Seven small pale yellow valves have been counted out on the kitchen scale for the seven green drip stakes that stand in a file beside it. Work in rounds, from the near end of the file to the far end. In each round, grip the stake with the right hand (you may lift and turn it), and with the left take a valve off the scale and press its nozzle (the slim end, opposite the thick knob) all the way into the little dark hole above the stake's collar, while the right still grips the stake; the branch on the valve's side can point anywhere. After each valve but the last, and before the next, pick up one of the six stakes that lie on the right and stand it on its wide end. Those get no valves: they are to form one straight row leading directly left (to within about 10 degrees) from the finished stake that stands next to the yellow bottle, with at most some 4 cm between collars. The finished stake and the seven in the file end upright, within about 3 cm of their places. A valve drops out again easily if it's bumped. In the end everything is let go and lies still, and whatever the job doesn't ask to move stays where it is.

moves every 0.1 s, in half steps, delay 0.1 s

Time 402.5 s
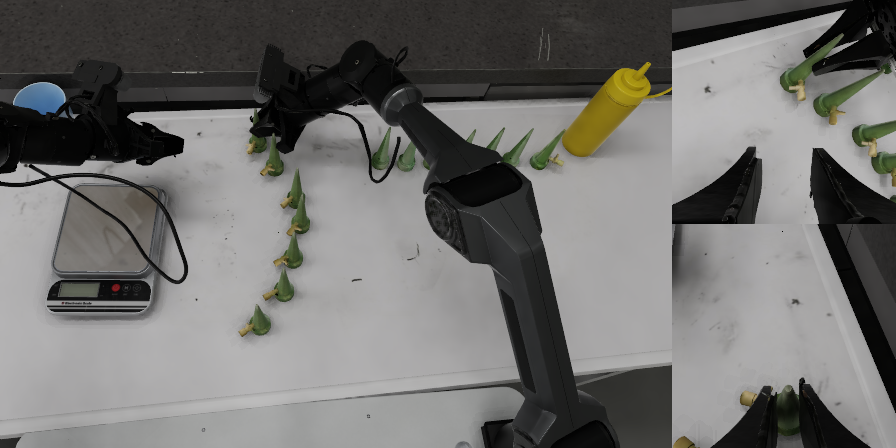C563 R480667376428569508510499599013 L454652358562566543578458453028

hold
R500500498500500498514
R500500498500500498511
R500500498500500498508
hold
R498496502
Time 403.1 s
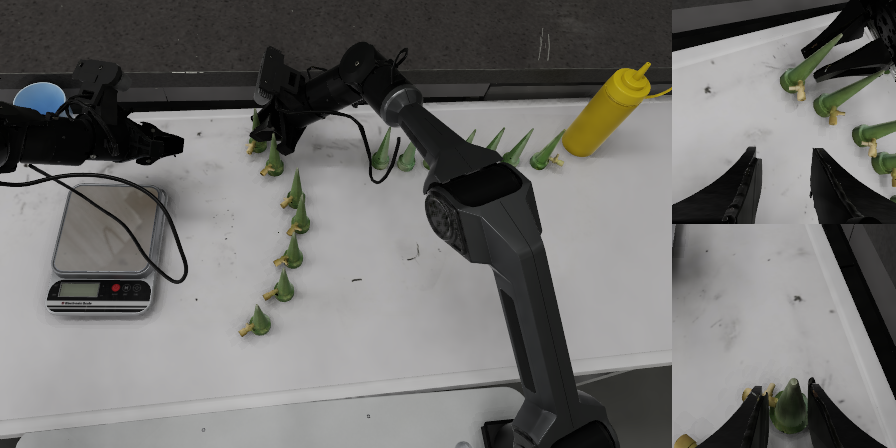C563 R481668376429570507510500599023 L454652358562566543578458453028

R498494502
R500490500
R502484500
R512466499
R522450498
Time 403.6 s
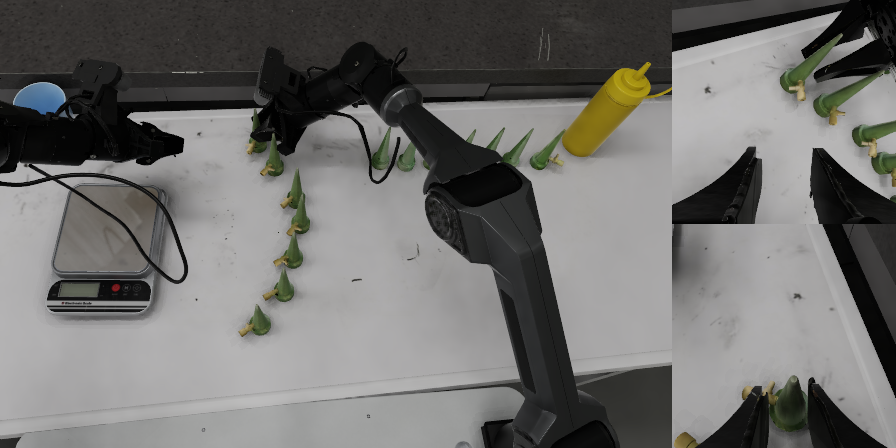C563 R481667376429570507510500599023 L454652358562566543578458453028

R540428495502506502500
R557418492502512502500
R566410477502518500510
R567406463502520500510
R564404450502522500516
